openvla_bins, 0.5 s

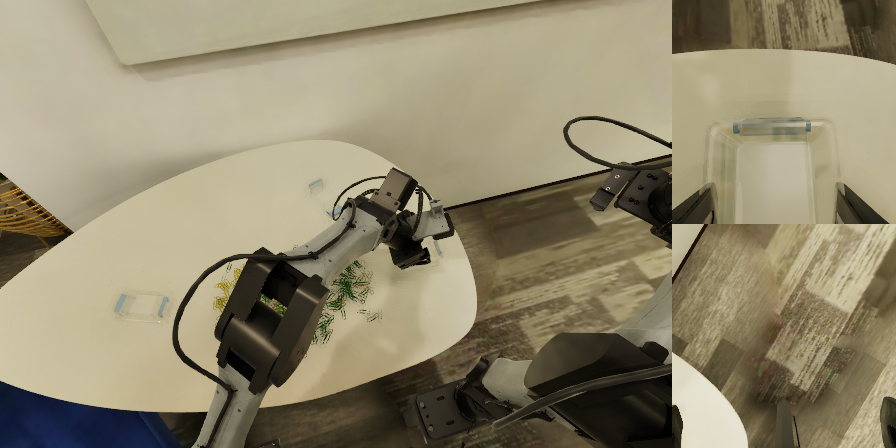R 438 -4 487, 29 21 93, 75 56 -36, 98. L 186 53 728, 65 32 69, 16 83 -53, 57. Camera 701, 0 -54 -84

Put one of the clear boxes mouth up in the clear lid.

128 128 128 128 128 128 255 128 135 137 124 125 130 133
